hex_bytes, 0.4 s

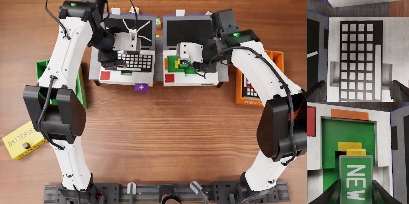R 114 774 395, -47 86 22, 1 -25 97, 33. L -105 737 397, 45 89 4, -6 8 -99, 71. Camera 902, -2 95 31, 100 2 0

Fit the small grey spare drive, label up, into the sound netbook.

7F27F57EF7FB7FB801FFF8008008008008098003C5
